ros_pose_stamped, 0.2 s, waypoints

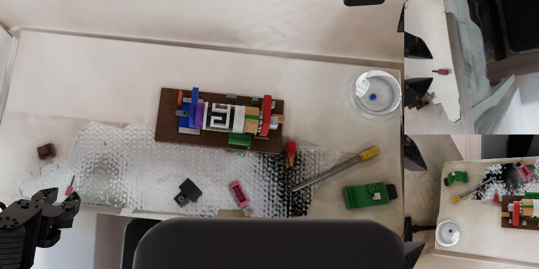R 382 -236 307, -15 -13 -98, 99 1 -15, 100. L 152 305 70, 36 4 -93, 12 99 9, 30. Camera 135 36 855, 21 2 -98, 9 -100 0
right_pose: {position: {x: 0.3818, y: -0.2357, z: 0.3071}, orientation: {x: -0.697, y: -0.710, z: 0.097, w: 0.008}}
right_gripper: {position: 0.1003}
left_pose: {position: {x: 0.1524, y: 0.3053, z: 0.0701}, orientation: {x: 0.066, y: 0.981, z: 0.033, w: 0.180}}
left_gripper: {position: 0.0303}

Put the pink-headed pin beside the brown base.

right_pose: {position: {x: 0.3817, y: -0.2357, z: 0.3072}, orientation: {x: -0.694, y: -0.713, z: 0.096, w: 0.008}}
right_gripper: {position: 0.1002}
left_pose: {position: {x: 0.1464, y: 0.3120, z: 0.0694}, orientation: {x: 0.078, y: 0.978, z: 0.028, w: 0.190}}
left_gripper: {position: 0.0292}
